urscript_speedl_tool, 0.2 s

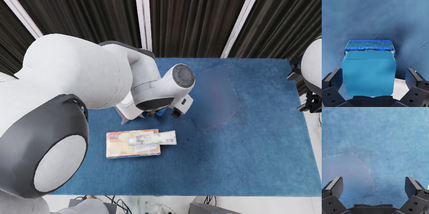R 372 532 249, 0 100 0, 8 0 -100, 85. L -10 820 330, -23 96 14, -55 -1 -84, 85. Camera 864, 0 93 36, 100 0 0

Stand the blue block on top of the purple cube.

speedl(in_tool([-0.001, 0.004, 0.000, -0.01, 0.00, -0.02]), a=5) # right
rq_move(0) # right
speedl(in_tool([-0.001, 0.000, 0.005, 0.00, 0.00, 0.00]), a=5) # left
rq_move(12) # left
